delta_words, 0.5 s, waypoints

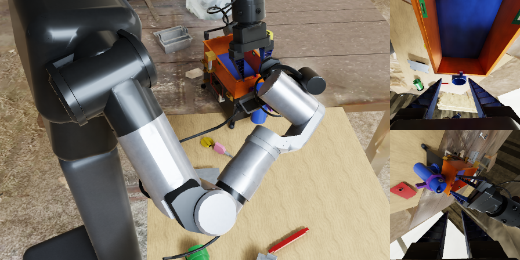R 204 619 799, 1 48 88, -58 -72 39, 34. L 166 684 869, 11 95 -29, 88 4 47, 68. Camera 895, 0 73 69, 100 0 0

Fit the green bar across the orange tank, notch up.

R right 12 away 142 tipaway 12 ccw 7 tipleft 23 open 1 L left 132 up 30 away 98 tipaway 1 ccw 21 tipleft 12 close 31
